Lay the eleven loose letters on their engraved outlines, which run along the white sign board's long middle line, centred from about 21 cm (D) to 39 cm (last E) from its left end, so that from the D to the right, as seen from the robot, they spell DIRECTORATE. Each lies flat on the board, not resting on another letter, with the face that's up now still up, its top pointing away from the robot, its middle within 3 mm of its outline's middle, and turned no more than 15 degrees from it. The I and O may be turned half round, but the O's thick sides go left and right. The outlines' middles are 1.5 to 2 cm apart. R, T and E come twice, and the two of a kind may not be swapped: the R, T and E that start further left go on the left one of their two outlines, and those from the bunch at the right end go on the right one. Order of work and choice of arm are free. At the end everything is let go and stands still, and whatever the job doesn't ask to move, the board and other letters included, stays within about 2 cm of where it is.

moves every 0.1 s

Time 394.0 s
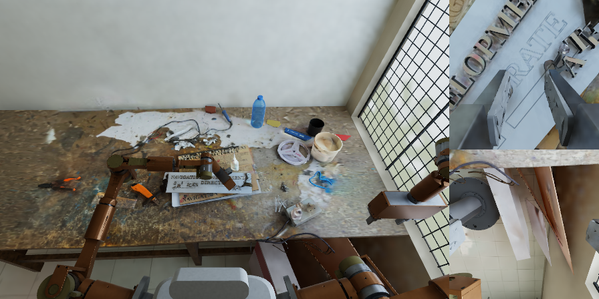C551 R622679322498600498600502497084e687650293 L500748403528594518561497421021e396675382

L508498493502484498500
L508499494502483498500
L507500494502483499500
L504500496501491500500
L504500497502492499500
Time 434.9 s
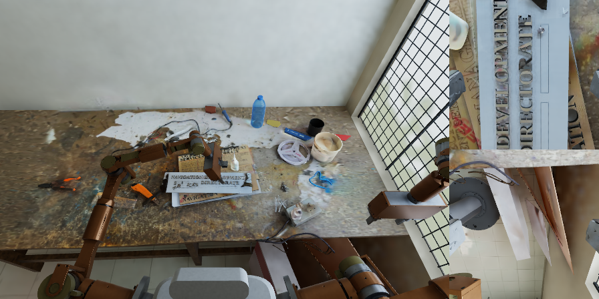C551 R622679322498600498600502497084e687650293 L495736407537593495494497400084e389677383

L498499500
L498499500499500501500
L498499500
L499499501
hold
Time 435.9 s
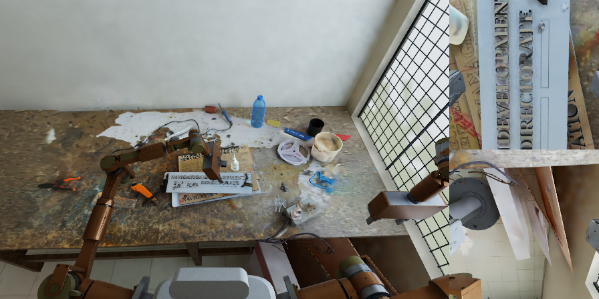C551 R622679322498600498600502497084e687650293 L494735407536593495495496400084e389677383

hold
hold
hold
hold
hold
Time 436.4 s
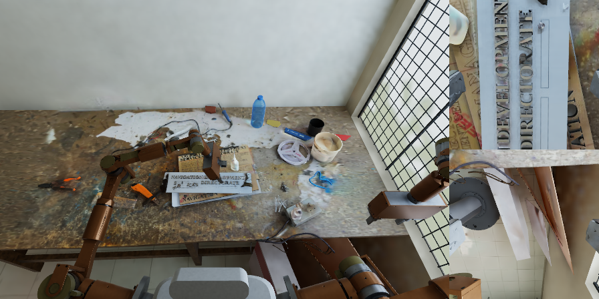C551 R622679322498600498600502497084e687650293 L494735407536593495495496400084e389677383

hold
hold
hold
hold
hold
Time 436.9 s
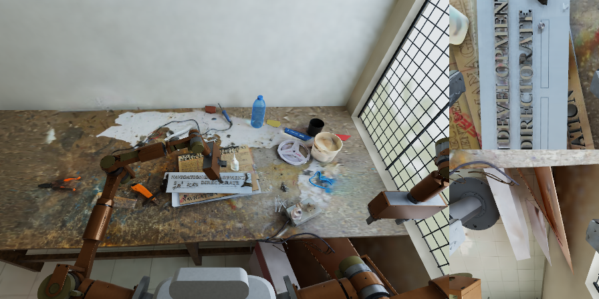C551 R622679322498600498600502497084e687650293 L494735407536593495495496400084e389677383

done
